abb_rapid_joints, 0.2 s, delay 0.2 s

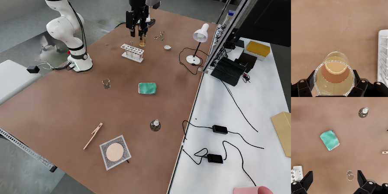R joints -2 0 -3 -90 1 91 -1, 556 -567 468, 2 1 -100, -6 -100 -1, 89. L joints -38 28 -24 -105 15 130 -66, 328 -19 129, 0 -1 -100, -4 -100 1, 75. Camera 828 -1091 760, -20 55 -81, 90 44 7
T_ROB_R: MoveAbsJ [-1.7,0.2,-2.9,-90.0,0.6,90.9,-0.6], vmax, fine, tool0;
T_ROB_R: g_MoveTo 89.0;
T_ROB_L: MoveAbsJ [-37.8,28.3,-24.3,-105.3,14.6,130.3,-66.1], vmax, fine, tool0;
T_ROB_L: g_MoveTo 74.6;

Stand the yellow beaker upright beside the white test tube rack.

T_ROB_L: MoveAbsJ [-41.6,33.2,-23.4,-101.2,16.9,130.7,-70.0], vmax, fine, tool0;
T_ROB_L: g_MoveTo 33.9;
